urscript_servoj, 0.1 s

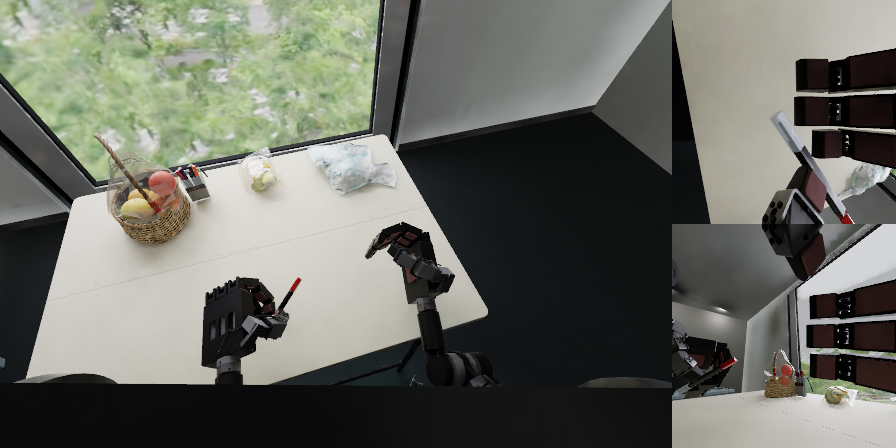R joints 110 -96 -116 -33 31 -48 85, 529 -100 216, 43 16 89, 71 55 -44, 33, tips -22 93 160, -34 124 153, -39 144 129, -37 165 104. L joints 93 93 134 87 93 -57 61, 401 163 115, 69 -72 0, -58 -55 60, 7, tips -19 -100 154, -23 -117 136, -38 -122 101, -39 -139 76. Torso joints 27. Base. Camera 113 3 863, 59 2 -81, 1 -100 -1
servoj([1.9142, -1.6804, -2.0280, -0.5704, 0.5416, -0.8460, 1.4813]) # right
rq_move(184) # right
set_thumb([-0.022, 0.093, 0.160]) # right
set_index([-0.034, 0.124, 0.153]) # right
set_middle([-0.039, 0.144, 0.129]) # right
set_ring([-0.037, 0.165, 0.104]) # right
servoj([1.6229, 1.6203, 2.3342, 1.5213, 1.6173, -0.9955, 1.0675]) # left
rq_move(240) # left
set_thumb([-0.019, -0.100, 0.154]) # left
set_index([-0.023, -0.117, 0.136]) # left
set_middle([-0.038, -0.122, 0.101]) # left
set_ring([-0.039, -0.139, 0.076]) # left
set_torso([0.027])
set_base([0.000, 0.000, 0.0000])

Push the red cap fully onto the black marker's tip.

rq_move(186) # right
set_thumb([-0.021, 0.093, 0.160]) # right
set_middle([-0.039, 0.144, 0.128]) # right
set_ring([-0.037, 0.164, 0.104]) # right
servoj([1.6600, 1.6547, 2.3143, 1.5084, 1.6944, -1.1191, 1.1381]) # left
rq_move(242) # left
set_thumb([-0.018, -0.100, 0.155]) # left
set_ring([-0.039, -0.140, 0.076]) # left
set_base([0.000, 0.000, 0.0003])
